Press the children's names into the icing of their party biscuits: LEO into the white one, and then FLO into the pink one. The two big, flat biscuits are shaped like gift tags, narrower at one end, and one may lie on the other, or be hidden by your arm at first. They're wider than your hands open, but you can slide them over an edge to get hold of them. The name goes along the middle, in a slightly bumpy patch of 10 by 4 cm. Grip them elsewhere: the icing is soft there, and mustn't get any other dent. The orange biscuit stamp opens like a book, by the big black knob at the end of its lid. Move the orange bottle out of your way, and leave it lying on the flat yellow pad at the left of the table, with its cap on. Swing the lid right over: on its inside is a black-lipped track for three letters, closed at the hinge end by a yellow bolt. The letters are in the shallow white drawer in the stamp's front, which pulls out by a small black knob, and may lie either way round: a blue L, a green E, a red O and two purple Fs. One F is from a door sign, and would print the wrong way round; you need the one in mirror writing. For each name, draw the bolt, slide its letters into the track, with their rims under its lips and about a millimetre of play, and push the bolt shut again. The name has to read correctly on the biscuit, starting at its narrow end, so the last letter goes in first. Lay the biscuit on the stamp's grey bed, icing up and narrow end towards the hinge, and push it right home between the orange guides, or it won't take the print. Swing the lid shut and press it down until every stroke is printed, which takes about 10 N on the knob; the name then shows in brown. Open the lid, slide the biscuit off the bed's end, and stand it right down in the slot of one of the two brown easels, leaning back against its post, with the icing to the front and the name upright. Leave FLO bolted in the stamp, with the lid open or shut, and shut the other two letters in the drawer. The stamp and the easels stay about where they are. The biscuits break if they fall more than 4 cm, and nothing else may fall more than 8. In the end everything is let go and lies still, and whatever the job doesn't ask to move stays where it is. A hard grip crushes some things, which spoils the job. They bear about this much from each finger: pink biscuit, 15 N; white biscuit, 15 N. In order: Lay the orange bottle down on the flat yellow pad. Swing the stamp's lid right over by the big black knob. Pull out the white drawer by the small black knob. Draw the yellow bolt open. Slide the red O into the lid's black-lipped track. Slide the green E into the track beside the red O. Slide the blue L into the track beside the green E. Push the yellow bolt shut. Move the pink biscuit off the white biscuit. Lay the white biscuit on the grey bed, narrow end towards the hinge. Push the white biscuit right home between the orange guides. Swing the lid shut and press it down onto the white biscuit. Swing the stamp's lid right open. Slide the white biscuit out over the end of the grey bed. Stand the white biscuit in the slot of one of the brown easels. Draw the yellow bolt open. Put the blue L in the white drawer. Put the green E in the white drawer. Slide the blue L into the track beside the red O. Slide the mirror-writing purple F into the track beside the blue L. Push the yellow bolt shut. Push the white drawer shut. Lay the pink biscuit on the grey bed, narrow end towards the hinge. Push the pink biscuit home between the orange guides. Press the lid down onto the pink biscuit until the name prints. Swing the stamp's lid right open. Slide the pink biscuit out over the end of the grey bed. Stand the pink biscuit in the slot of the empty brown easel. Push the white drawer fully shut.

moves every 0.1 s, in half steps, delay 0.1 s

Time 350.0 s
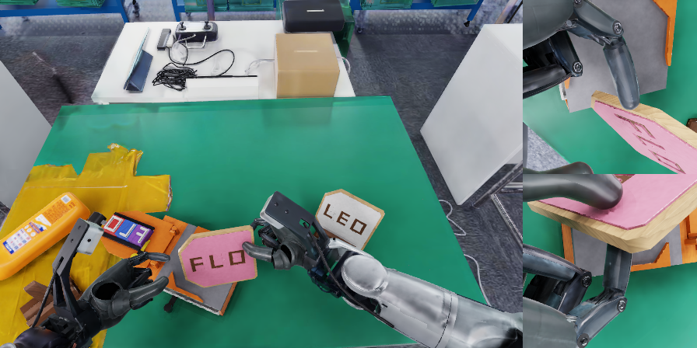C553 R493632308407528477488537592009e588610255 L457629295597501524522457412039e392621207

R500506498496500499500e493512487
R500506498e493512487
R498504498
hold
hold
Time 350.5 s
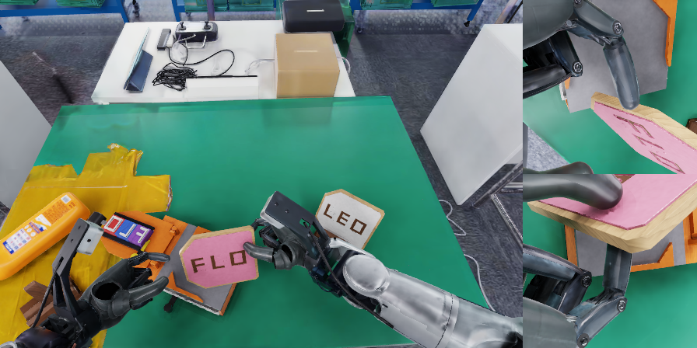C553 R493632308407529477489539592009e588611254 L457629295597502523522458412039e389619209

R497500497
R497500497
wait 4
L503508516
L507516531502500502500
L515520542504502501500
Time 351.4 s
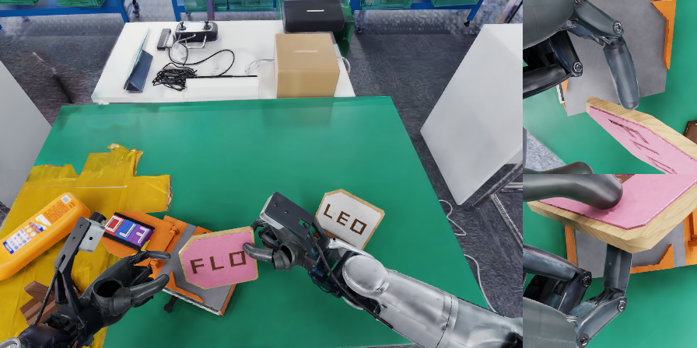C553 R493633308407528476489539592009e588611254 L458630298597502523522458412039e390620212

L522524546
L533514532e517504541
L540502514e515504530
L541496501
L543496499
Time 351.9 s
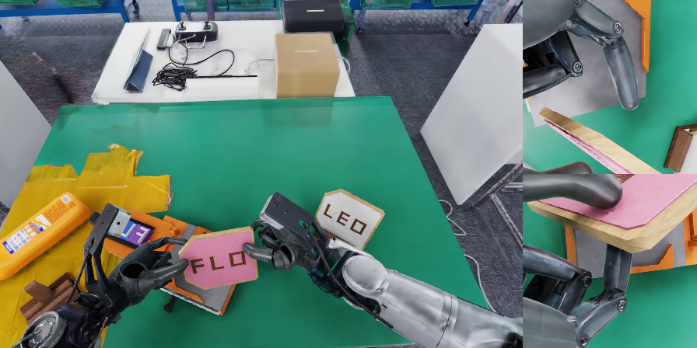C553 R493632308407528476489539592009e588611254 L465633304597502523522460411039e395621219

L526498496500502498485
L506498499500502498485
hold
hold
hold
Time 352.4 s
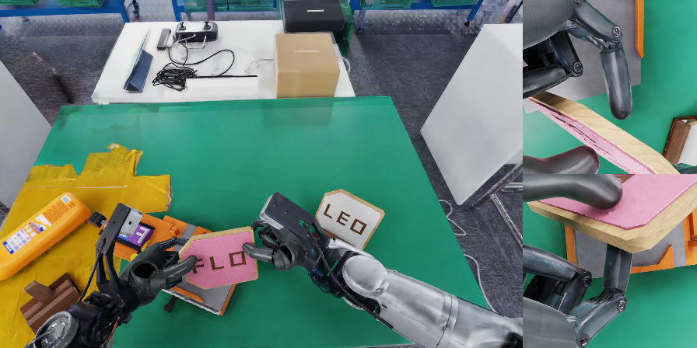C553 R493632308407528476489539592009e588611254 L468633304598501522521460411022e397622220

hold
L496500499
L494498499
L496498499
hold
L502500498498500500488
L502502498498500500488
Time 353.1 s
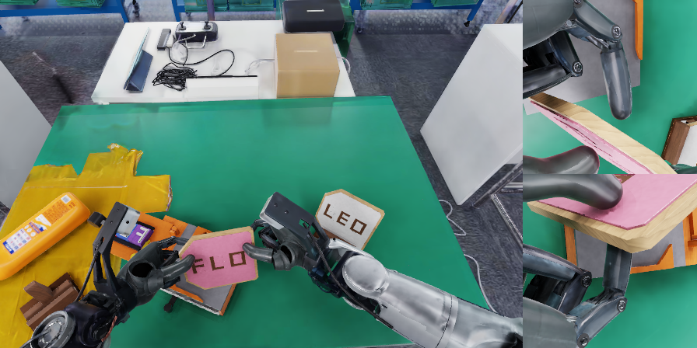C553 R493632308407528476489539592009e588611254 L468632304598501522521459411015e396622220

L500502500
hold
hold
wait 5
R500500500500500500525
R500500500500500500525
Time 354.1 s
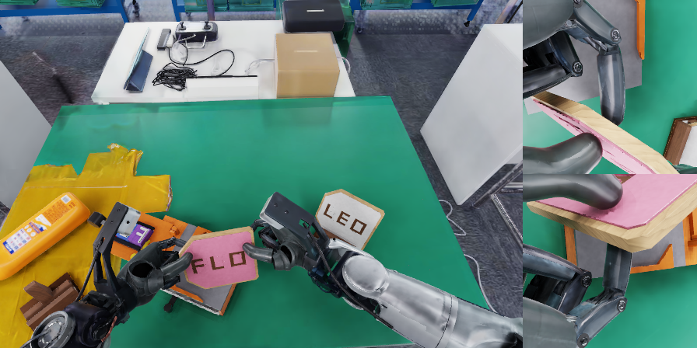C553 R493632308407528476488538592017e588611254 L468633304598502522521459411009e396622220

R500500502500500500512
hold
hold
hold
hold
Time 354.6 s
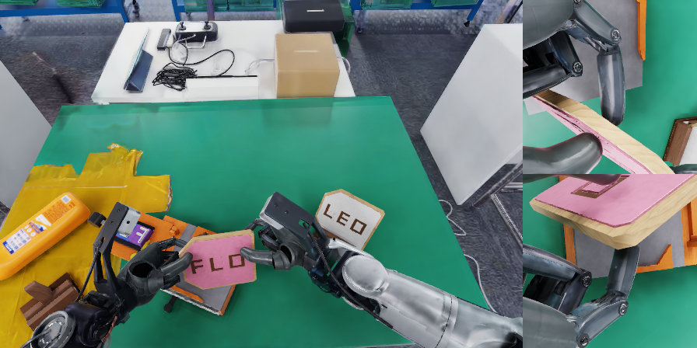C553 R493632308407528476488538592027e589611254 L468633304598502522521459411009e396622220

R527500513
R555498525
R573496527
R575490516
R551492507
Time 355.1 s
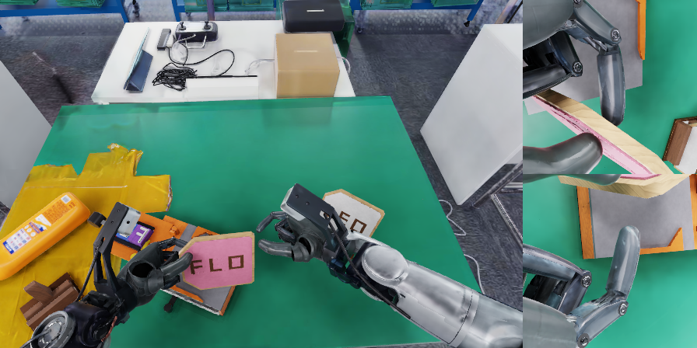C553 R504631312407528476488539591028e594609254 L468632304598502522521459411009e397622220

R528498506
R504500501
R498500498
R496502499
hold
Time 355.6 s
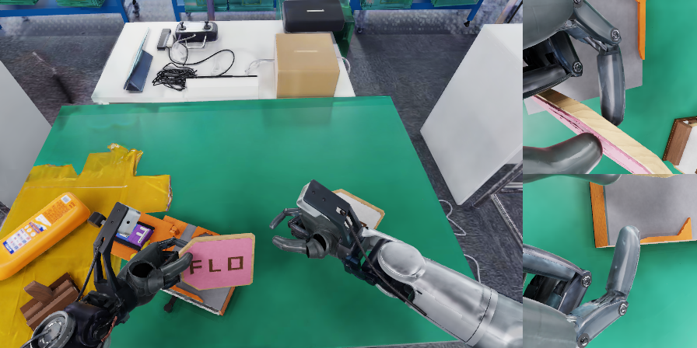C553 R507630312407528477488538592028e598607253 L468632304598502522521459411009e396622219

hold
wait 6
L466498495502492500500
L432498490502484500500
L390506483502476500500
L371506479502472498500
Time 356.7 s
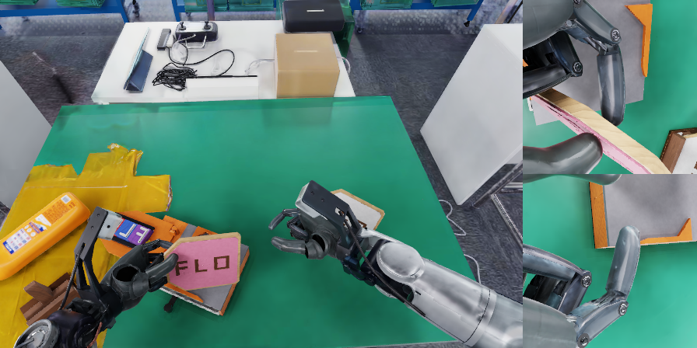C553 R507631312407528476488538592028e597607253 L455631302595499532529461413009e392620213

L377510480502474500500
L394510482502478500500e476480438
L402510482500482500500e482482445
L402510482500482498500
L402510484502482500500
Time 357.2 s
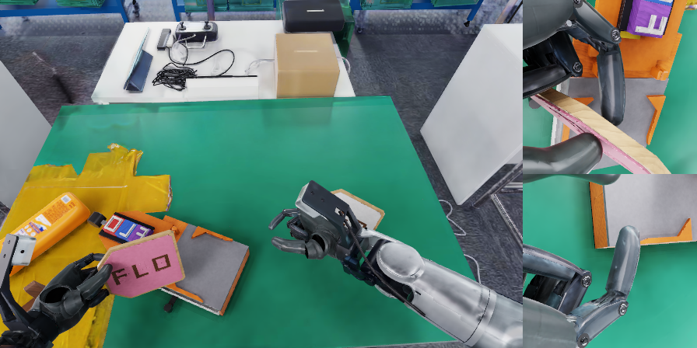C553 R507631312407528476488538592028e597607253 L427633298586496550545461419009e383615198

L402512484500482500500
L404512484500482500500
L404512484500482500500
L402514484500482500500
L402514484500480500500
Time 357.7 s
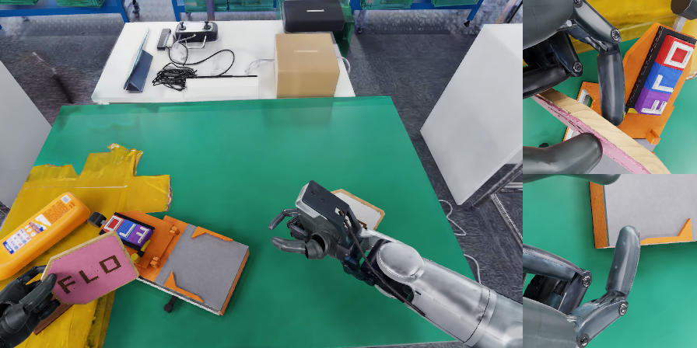C553 R507631312407528476488538592028e597607253 L403635294577494564557462427009e379609191

L405516486500480500500
L407520485502482500500
L407526485502484500500
L407530485500484500500
L415534488500486500500
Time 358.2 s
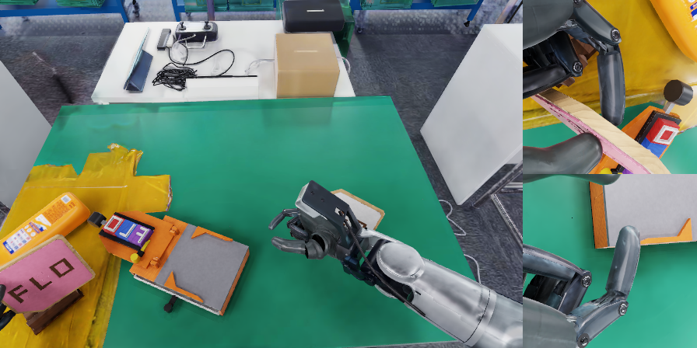C553 R507631312407528476488538592028e597607253 L379640291566492575568462437009e377607188

L422538490500488500500
L448526495500490500500
L469514499500494500500
L494502501
L506496501500502500500
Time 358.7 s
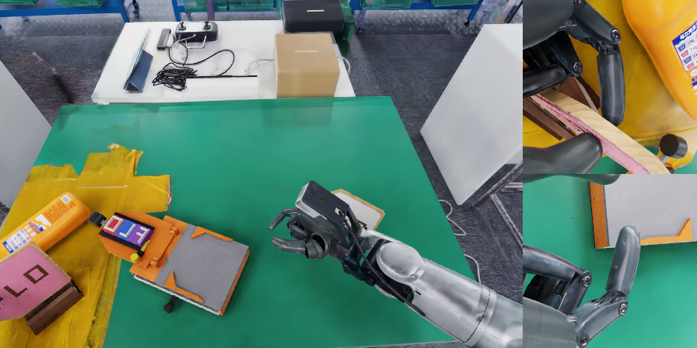C553 R507631312407528476488538592028e597607253 L368646289560492579572462442009e377608190

L506496501
hold
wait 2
L503520497503498497500
L505538495507496492500
L509536494505498493500
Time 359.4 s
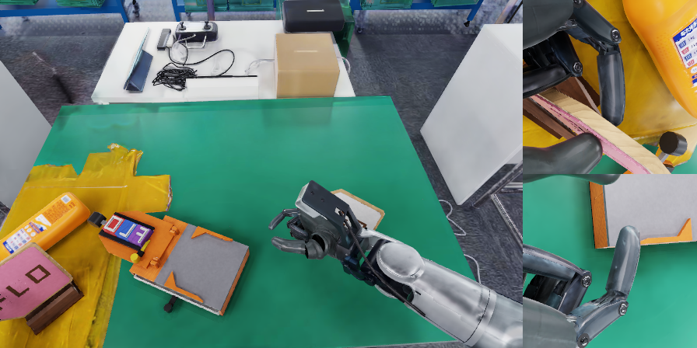C553 R507631312407528476488538592028e597607253 L369649289560488579571462440009e378609191

L505522497
L503516497
L505516497
L505512497
L505512497
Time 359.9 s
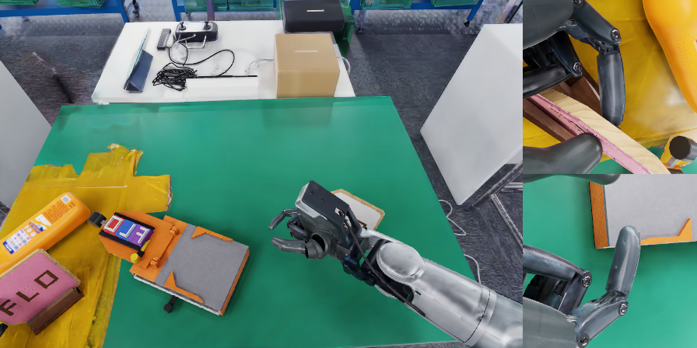C553 R507631312407528476488538592028e597607253 L370653288560486579571462440009e380611193

L503510497
L505510497
L505508497
L505508497
L505508497
L505508497
L505508497
L505508497
L503508497
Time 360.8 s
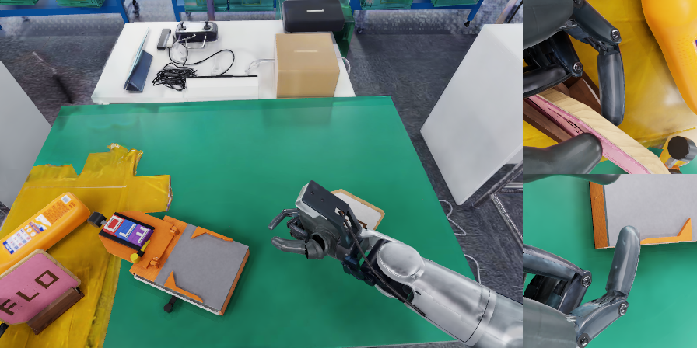C553 R507631312407528476488538592028e597607253 L370653288560486579571462440009e381612193

L502506498
L502506498
L503506497
L503506497
L502504498
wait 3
L500502498498500500525
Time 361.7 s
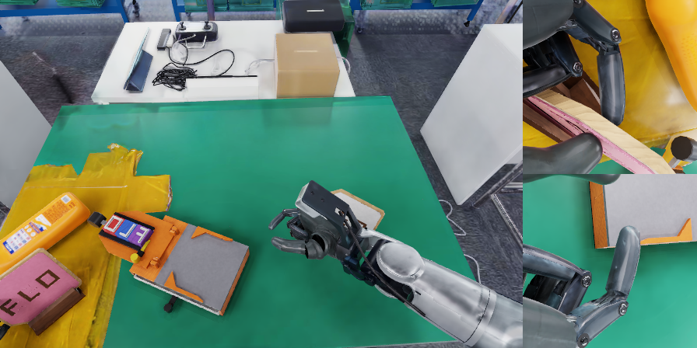C553 R507631312407528476488538592028e597607253 L371654288560486579570462440009e381612193

L500502498498500500525
L498494502502498502513
L497492505
L497494503
L498496502
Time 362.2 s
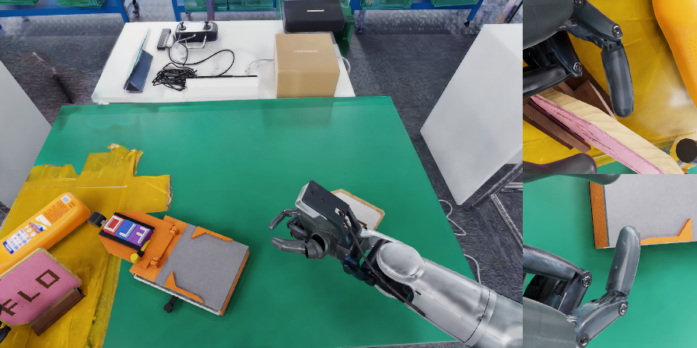C553 R507631312407528476488538592028e597607253 L371655287560487579571461441028e381612193

hold
L482502494
L464506483
L455504465
L461500451
L473500449
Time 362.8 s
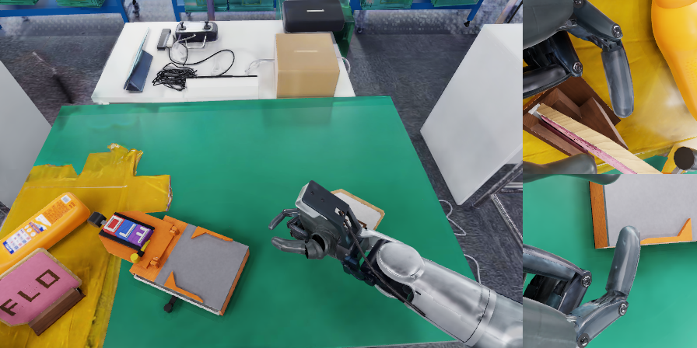C553 R507631312407528476488538592028e597607253 L364654281560486579571462440028e379609191

L482498453
L505484448500500500509
L523472438500500500509
L531472436498502500516
L532474440498500498514
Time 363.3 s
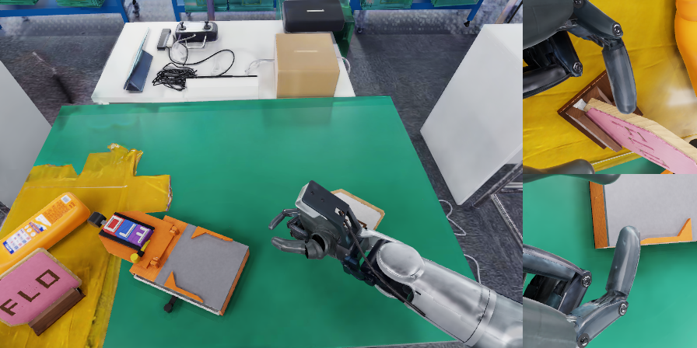C553 R507631312407528476488538592028e597607253 L366650268560487579571462440040e378603180

L520484461498500498515
L509494477498500500511
L499498496500500500508
L497504505500500500505
L499504504
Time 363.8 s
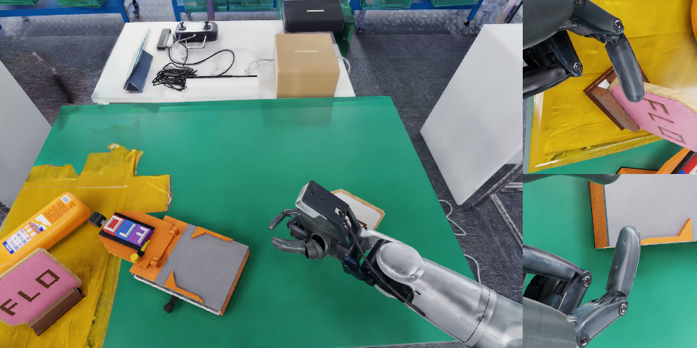C553 R507631312407528476488538592028e597607253 L368647263560487579571462440054e379599174

hold
hold
hold
L524490507499520515500
L544476515500540529500
L564460523503562542500
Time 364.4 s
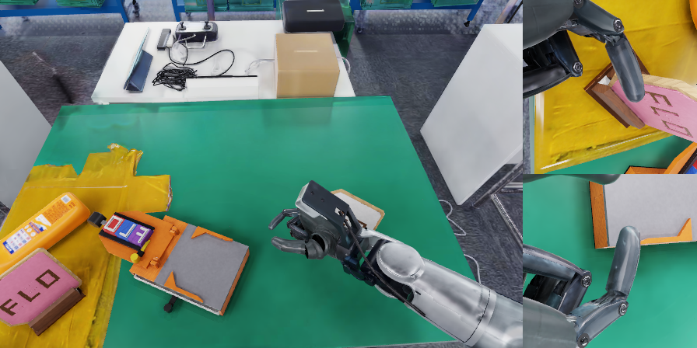C553 R507631312407528476488538592028e597607253 L372645265571494570565469431054e375597176

L581454525503576553500
L577462526507568550495
L568478522512556545495
L564488521522548544500
L560490524532542542500
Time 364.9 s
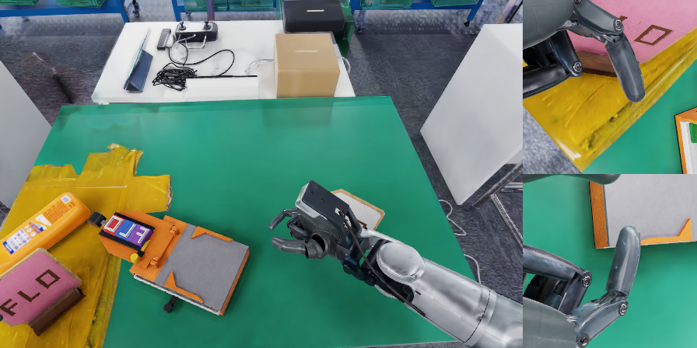C553 R507631312407528476488538592028e597607253 L392638271593530522523498403054e364590186

L562492523538540541494
L563492525540540543494
L563492525536542541500
L562492523532542542500
L562494523532542542495e499516543
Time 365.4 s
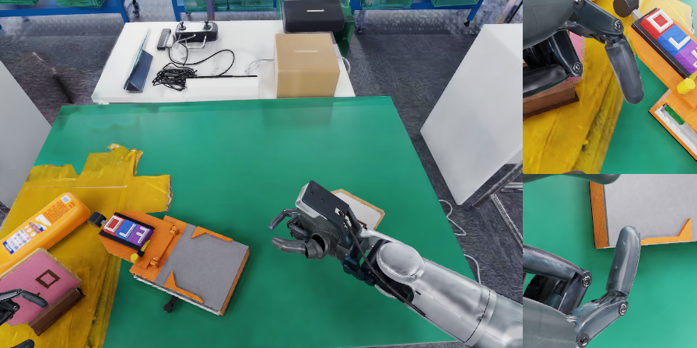C553 R507631312407528476488538592028e597607253 L408638276578562503479530407048e362593196

L562498523532542542495e502518547
L565502525532540542500
L565506525532540542500
L563514525532542542495
L564522523532542542495
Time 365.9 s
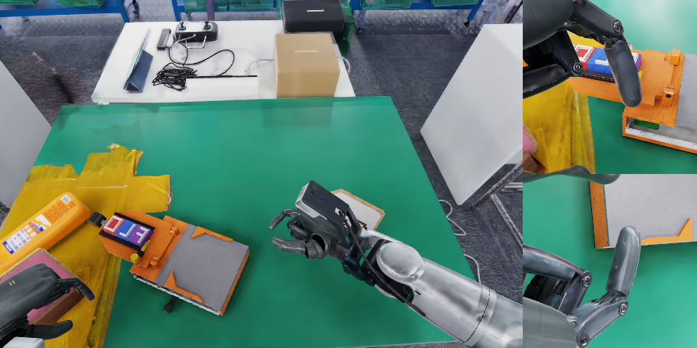C553 R507631312407528476488538592028e597607253 L424641281546589500433535434040e364598209

L564532523533540538500
L566542522534540536500
L564564521537540529500
L562580519540538522500
L554602515536534523500
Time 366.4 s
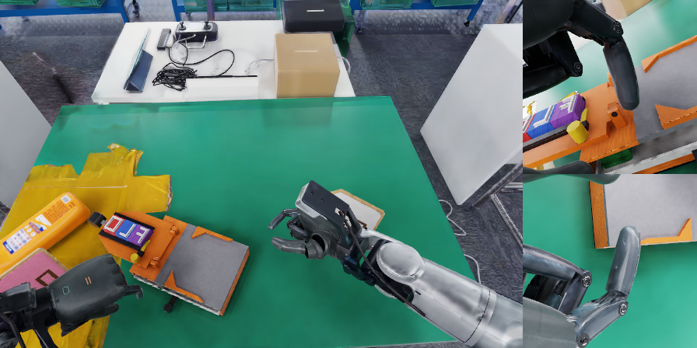C553 R507631312407528476488538592028e597607253 L439655287519596521406524474037e372606222

L552612513532532524500e552530550
L537578508518522517500e531512547
L518538506508512509500
L503506503502502502500
L495490497495496497500
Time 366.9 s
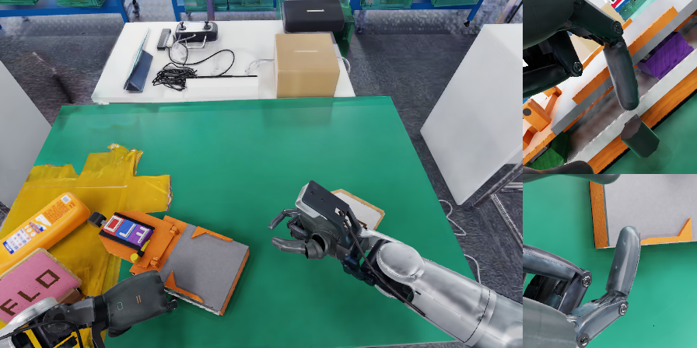C553 R507631312407528476488538592028e597607253 L447672289512593534401515494037e380611230

L494490499497496497500e484484510
L496498501e488486513
hold
hold
hold
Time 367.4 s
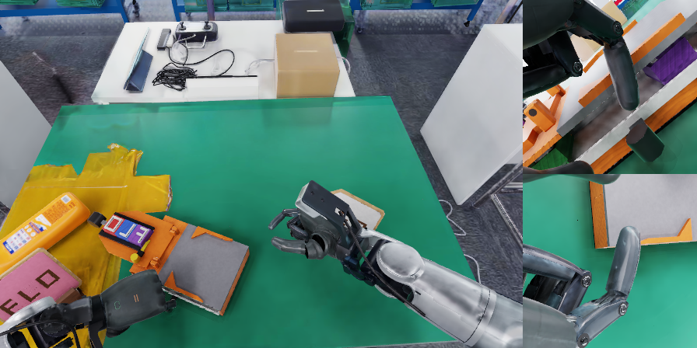C553 R507631312407528476488538592028e597607253 L446670289513594533402517492037e379610232

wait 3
L518518500
L537536502
L527530500
L500516500e501494516
L494506499e489486517
L496498501
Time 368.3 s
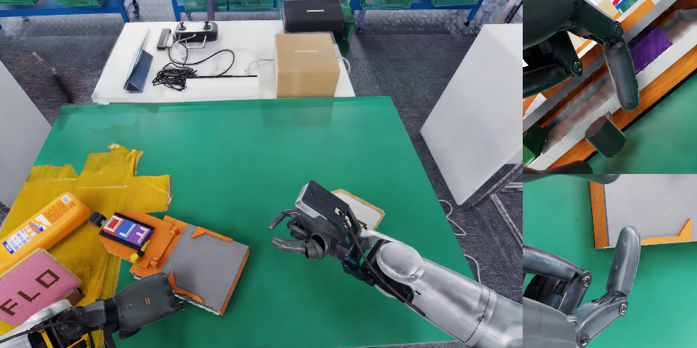C553 R507631312407528476488538592028e597607253 L449676289513594533402517492037e382611234

L500496502
hold
L500500500500500500465
L502500498498500500465
L500500500500500500487
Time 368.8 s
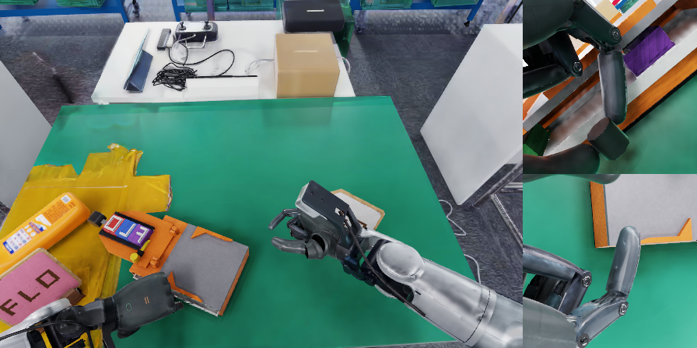C553 R507631312407528476488538592028e597607253 L449676289513594532402517492017e382611235

L500500500500500500487
L500500500500500500487
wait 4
L503500503
L504500509
L504500507
hold
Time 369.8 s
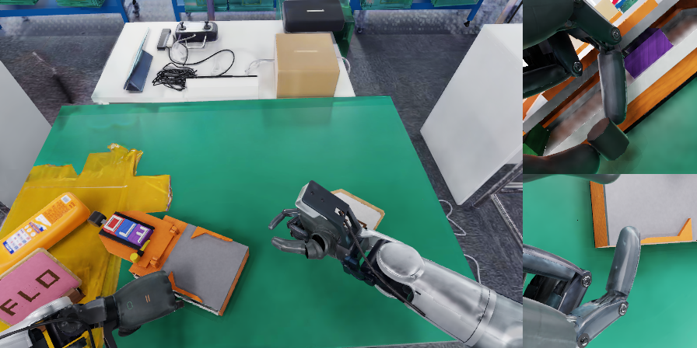C553 R507631312407528476488538592028e597607253 L449676290513594532402517492017e382610235

Le496494509
Le496494509
L500500500500500500517
L500500498500500500517
L500500498500500500511
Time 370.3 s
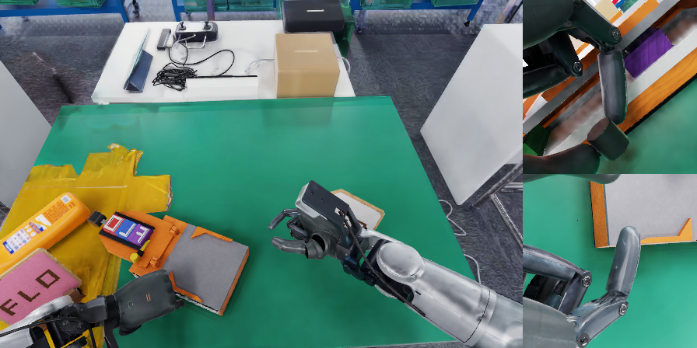C553 R507631312407528476488538592028e597607253 L450676290513594533402517492025e382610236

hold
hold
hold
hold
hold
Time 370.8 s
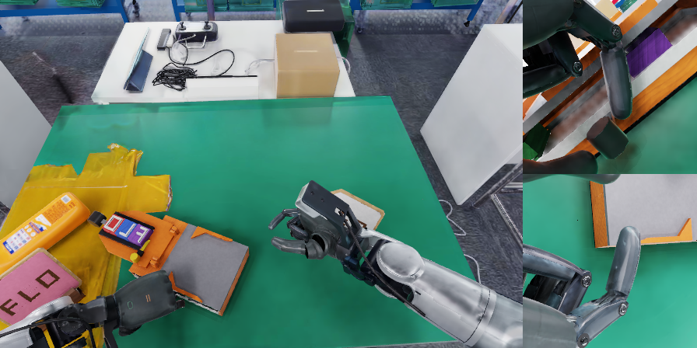C553 R507631312407528476488538592028e597607253 L449676290513594532402517491025e381609236

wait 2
L500486500
L500470500
L498450498
L497436495
L489428478502500500510
L483424461500500500510
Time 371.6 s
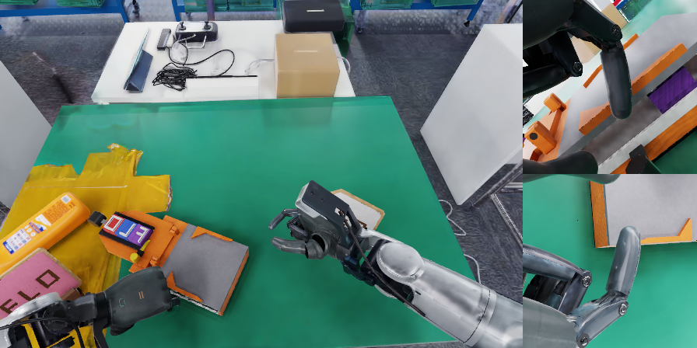C553 R507631312407528476488538592029e597607253 L449662288513594533402517492029e375605234

L480432453500500500518
L482438457500502500515
L488464472500500500516
L494482489500500500511
L497500497498500500509
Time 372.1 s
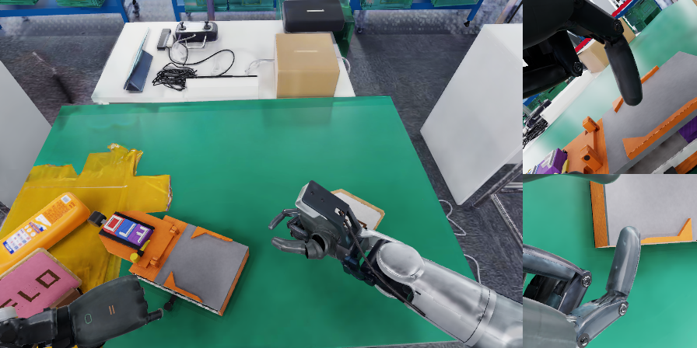C553 R507631312407528476488538592029e597607253 L445650279513594532402517492051e366598230

L501506504500500500506
L503506503
L502502502
hold
hold
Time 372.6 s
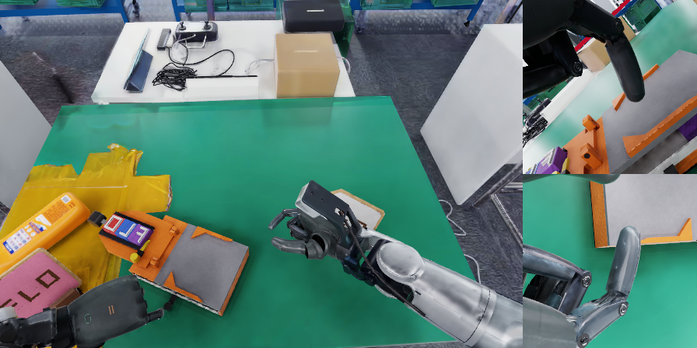C553 R507631312407528476488538592029e597607253 L445650280513594532402517492054e366598230

hold
hold
hold
hold
hold
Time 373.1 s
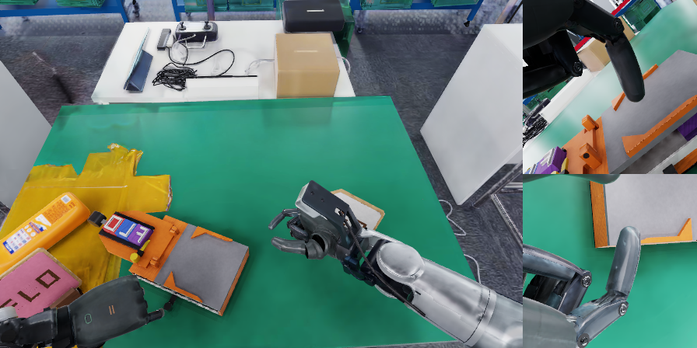C553 R507631312407528476488538592029e597607253 L445650280513594532402517492055e366598230

hold
hold
hold
hold
hold
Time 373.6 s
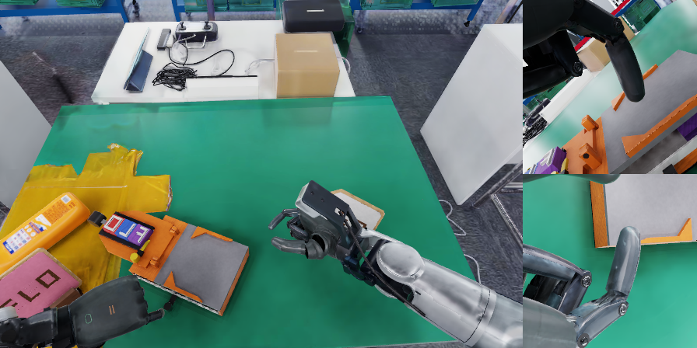C553 R507631312407528476488538592029e597607253 L445650280513594532402517492055e366598230

done
